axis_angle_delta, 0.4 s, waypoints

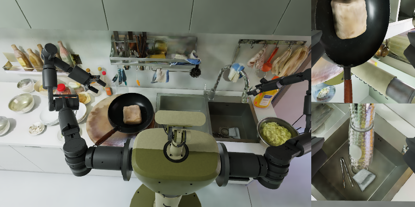R 563 -512 494, 43 38 -82, 66 -75 0, 76. L 495 439 532, -2 -72 -69, -2 -69 72, 77. Camera -300 51 1392, 63 4 -78, 6 -100 -1

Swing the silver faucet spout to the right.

right position: -3.2 -3.3 -1.1; rotation: -0.06 0.50 -0.86 0.5; gripper: 7.8
left gripper: 7.7
